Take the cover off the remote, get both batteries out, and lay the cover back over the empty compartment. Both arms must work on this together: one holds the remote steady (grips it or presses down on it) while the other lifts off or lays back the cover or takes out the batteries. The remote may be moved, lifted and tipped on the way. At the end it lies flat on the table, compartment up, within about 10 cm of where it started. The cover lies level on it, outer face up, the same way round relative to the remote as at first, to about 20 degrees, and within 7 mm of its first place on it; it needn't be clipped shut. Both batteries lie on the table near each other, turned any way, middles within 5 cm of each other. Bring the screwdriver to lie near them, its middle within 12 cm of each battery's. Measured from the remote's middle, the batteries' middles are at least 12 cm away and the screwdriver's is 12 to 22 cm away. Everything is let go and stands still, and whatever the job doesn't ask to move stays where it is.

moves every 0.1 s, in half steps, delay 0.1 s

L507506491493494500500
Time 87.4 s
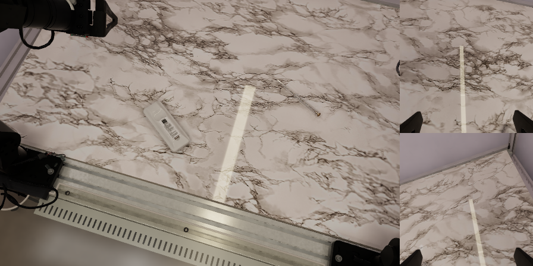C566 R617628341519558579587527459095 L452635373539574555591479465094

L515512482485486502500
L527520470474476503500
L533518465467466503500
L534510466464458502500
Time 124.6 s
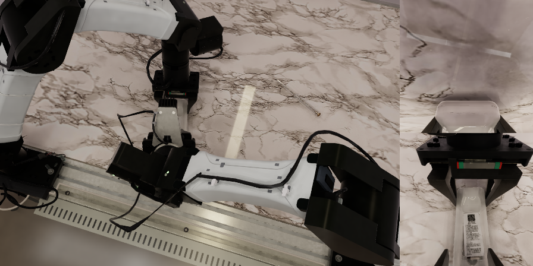C566 R492665323500562578600502498040 L494676339500593463600496492051

R505496497507504496500 L494510485496504505490
R502496496505502497500 L494510485496504505490
L494510485497504506490
L494510485496504505490
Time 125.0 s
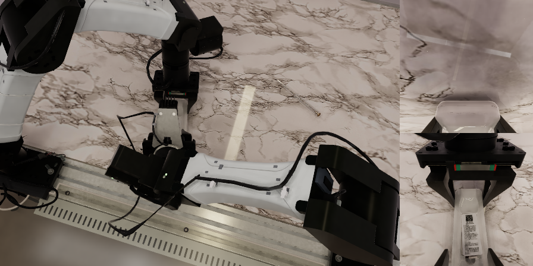C566 R492664322502560580600501497040 L494676339500593463600496492051

L494510485496504505490
L494510485496504505490
L494510485496504505490
L493510483496504505490
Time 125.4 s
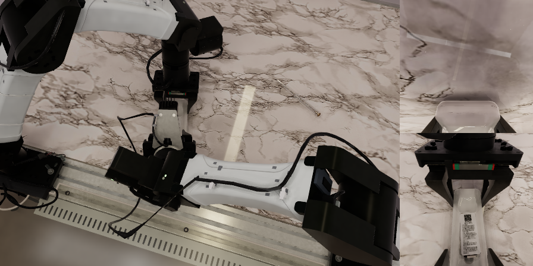C566 R493664322502560580600500497040 L494676339500593463600496492051

R501510506500496500500 L494510485496504505490
R503518510502492499500 L494510485496504505490
R504528511502488499500 L492510486497504506490
R510538508502486499500 L492510486496504505490
R508534509502490499500 L494510485496504505490
R503526512501492502500 L494510485496504505490
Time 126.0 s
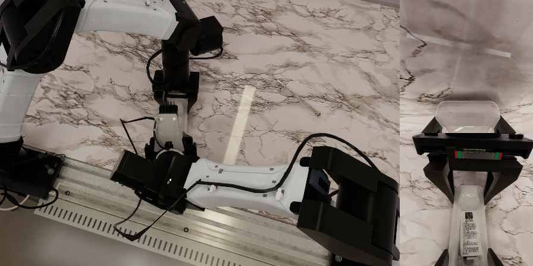C566 R493669322500559581600499501040 L494676339500593463600496492051

R498516513500496504500 L493510483496504505490
R503522510 L492510486496504505490
R509526507 L494510485496504505490
R512526505495498496500 L494510485496504505490
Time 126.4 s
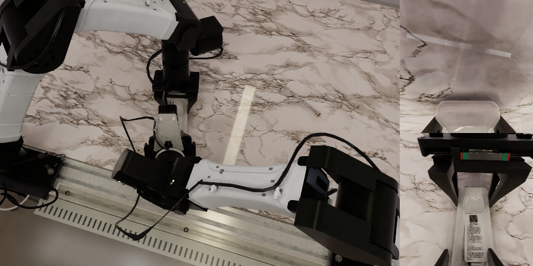C566 R491669324497557582600502502040 L494676339500593463600496492051

R514524504495498496500 L493510483497504506490
R514522504495498496500 L494510485496504505490
R514520504495498496492 L492510486496504505490
R514520504495498496492 L492510486496504505490
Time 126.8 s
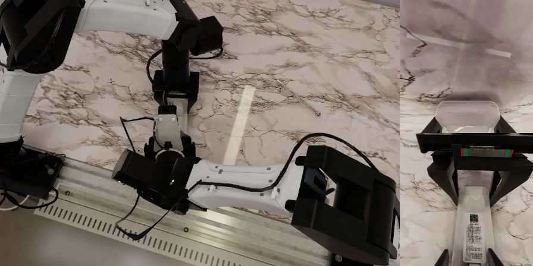C566 R492669324497557582600502502038 L494676339500593463600496492051

R513518502496498498484 L494510485497504506490
R504514500496496500484 L493510483496504505490
R501508497496496500484 L494510485496504505490
R501508497495498499489 L494510485496504505490
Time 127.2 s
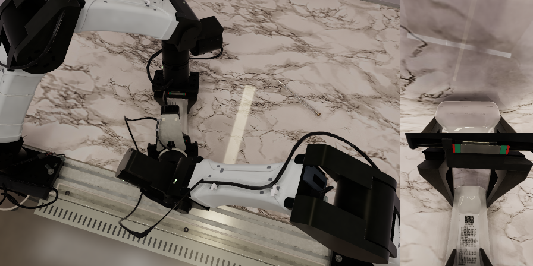C566 R493670325498557582600501502023 L494676339500593463600497492051

R501508497495498499492 L494510485496504505490
R500508496493498500492 L494510485496504505490
R501504497488498500490 L493510483496504505490
R501500497484498500490 L494510485496504505490
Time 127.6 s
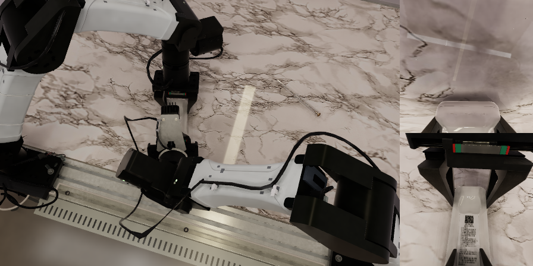C566 R493670325498557582600500503023 L494676339500593463600497492051

R502492499474498499490 L493510483496504505490
R502486499466498497490 L493510483496504505490
R502482499454500497490 L493510483496504505490
R501480502448500498490 L493510483496504505490
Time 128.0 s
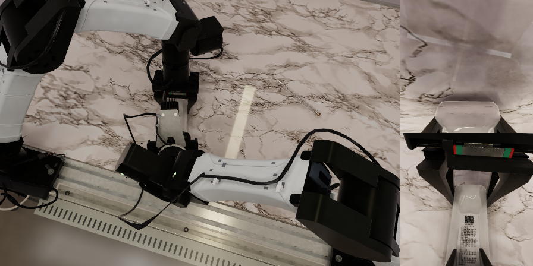C566 R493670325498565576600499503023 L494676339500593463600497492051

R501480502449500500490 L493510483496504505490
R500484500454500501490 L493510483496504505490
R501490497472502500490 L493510483496504505490
R500494496486502499490 L493510483496504505490
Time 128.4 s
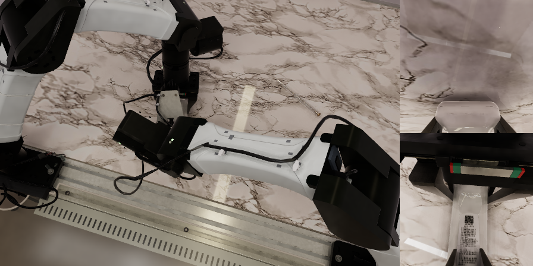C566 R493668325497582557600501504023 L494676339500593463600497492051

R500498496 L493510483496504505490
R500498496 L493510483496504505490
R500498496 L494510485496504505490
R499498494 L493510483496504505490
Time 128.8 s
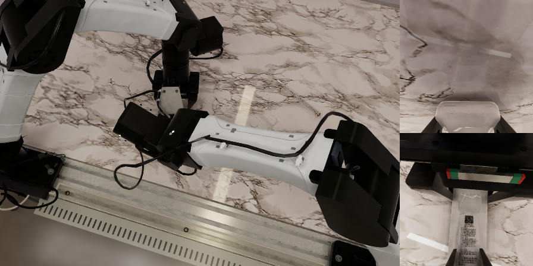C566 R493668325497583556600501504023 L494676339500593463600497492051

R499496494 L493510483496504505490
R499496491 L494510485496504505490
R500492488 L493510483496504505490
R499490487 L493510483496504505490
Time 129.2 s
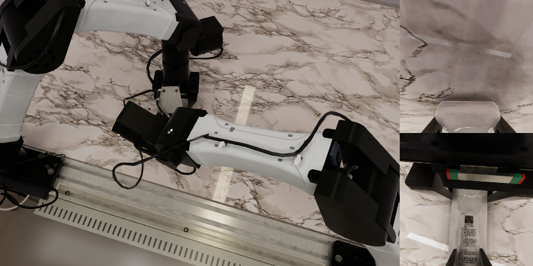C566 R493667325497583556600501503023 L494676339500593463600497492051

R501484486506500499490 L493510483496504505490
R503480485509500499490 L494510485496504505490
R506474483518500499490 L493510483496504505490
R510470482525500499490 L493510483496504505490
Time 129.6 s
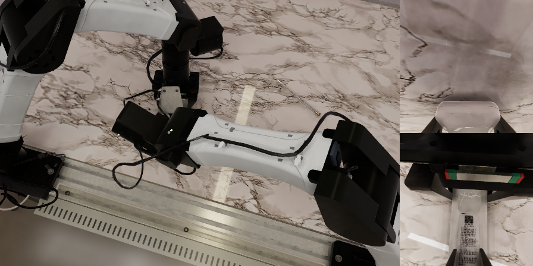C566 R493668325498583556600501502023 L494676339500593463600497492051

R512470481522500499490 L494510485496504505490
R510466485516500500490 L493510483496504505490
R508466486511500498490 L492510486496504505490
R509466488509500499490 L490510487496504505490
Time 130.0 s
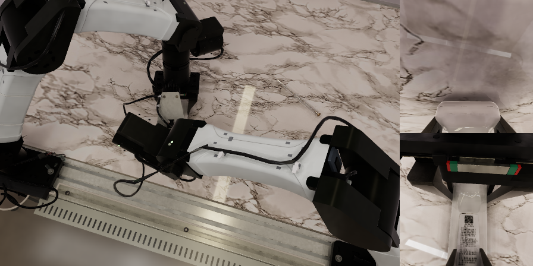C566 R493668324498579561600501502023 L495676339500593463600497492051

R509466488509500499490 L490510487496504505490
R509466488509500499490 L490510487496504505490
R507468489508500498490 L490510487496504505490
R504470495506500499490 L488512491500504507490
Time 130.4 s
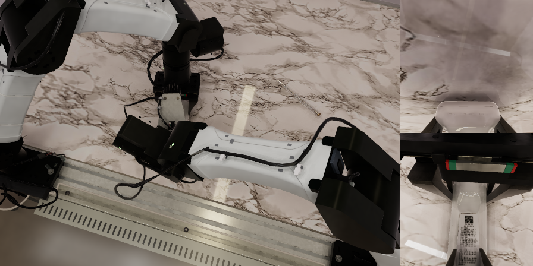C566 R494667323498579562600500502023 L495675337501592462600495492051

R501472502507500500490 L486512492498504508490
R499484514506502506490 L485512495498504508490
R496494516505502504490 L485512495500502507490
R494502513 L485512495500504507490
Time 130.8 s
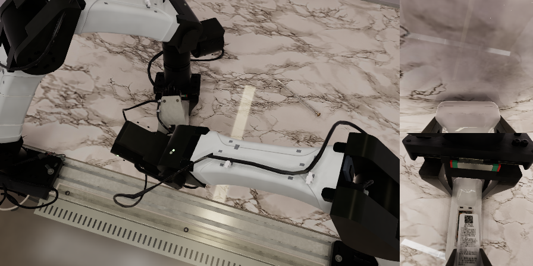C566 R495663320499577563600498504023 L495675337501592462600495492051

R492502514 L485510495500504507490
R491504512 L485510495500502507490
R494504510 L485510495500502507490
R494506506 L485510495500502507490
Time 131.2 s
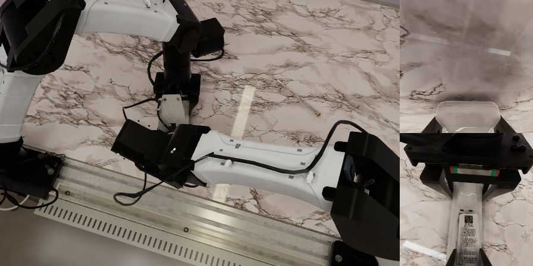C566 R495663322498577564600500503023 L495675337501592462600495492051

R497506502 L486510496500502507490
R497506499 L485512495500502507490
R497506499 L485512495500502507490
R497506499 L485510495498502508490
R497506499 L486510496500502507490
R497506499 L486510496500502507490
R497506499 L485510495500502507490
